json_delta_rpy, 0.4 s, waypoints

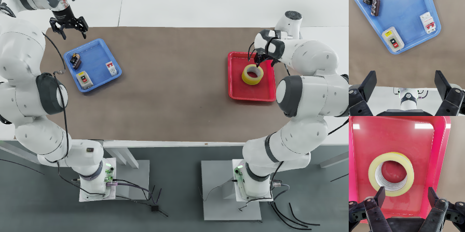R 526 -492 120, 2 1 -100, 3 -100 -1, 76. L 524 456 331, -11 0 -99, 6 -100 0, 89. Camera -248 -22 1151, 41 2 -91, 1 -100 -1

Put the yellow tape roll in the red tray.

{"right": {"position": {"x": -0.3, "y": -3.7, "z": 45.2}, "rotation": {"roll": -0.3, "pitch": 0.9, "yaw": 0.0}, "grip": 1.00}, "left": {"position": {"x": 0.1, "y": 0.1, "z": 0.0}}}
